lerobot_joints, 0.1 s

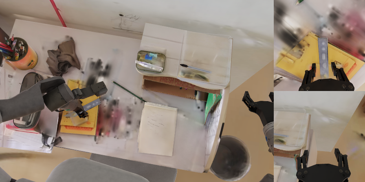R joints -7 17 23 -116 -9 54 47, 464 -328 242, 79 21 -58, 26 -96 1, 72. L joints -30 64 70 -111 -68 60 13, 281 248 30, 9 -8 -99, -69 -73 0, 42. Camera 140 -21 1105, 24 8 -97, 30 -95 0
{"right_j1.pos": -7.0, "right_j2.pos": 16.5, "right_j3.pos": 22.5, "right_j4.pos": -116.4, "right_j5.pos": -8.8, "right_j6.pos": 54.1, "right_j7.pos": 46.9, "right_grip.pos": 100, "left_j1.pos": -30.2, "left_j2.pos": 64.2, "left_j3.pos": 70.0, "left_j4.pos": -111.3, "left_j5.pos": -68.2, "left_j6.pos": 59.5, "left_j7.pos": 13.4, "left_grip.pos": 58}

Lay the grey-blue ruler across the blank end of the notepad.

{"right_j1.pos": -7.0, "right_j2.pos": 16.5, "right_j3.pos": 22.5, "right_j4.pos": -116.4, "right_j5.pos": -8.8, "right_j6.pos": 54.1, "right_j7.pos": 46.9, "right_grip.pos": 100, "left_j1.pos": -34.2, "left_j2.pos": 64.3, "left_j3.pos": 75.2, "left_j4.pos": -110.5, "left_j5.pos": -69.7, "left_j6.pos": 57.5, "left_j7.pos": 13.8, "left_grip.pos": 58}
